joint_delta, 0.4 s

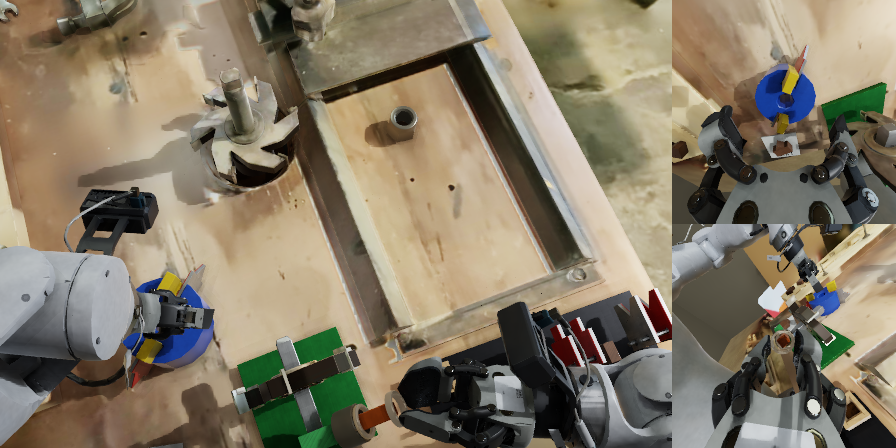R joints -1 -15 -46 -135 -15 -13 -29, 231 -34 168, 32 95 -2, 78 -27 -57, 32. L joints -9 -37 10 -109 -5 34 -67, 405 200 102, 14 -6 -99, -35 -94 0, 119. Camera 223 42 798, 30 -9 -95, -29 -96 0

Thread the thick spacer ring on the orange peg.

R485465504508504524483495 L500500500500500500500501
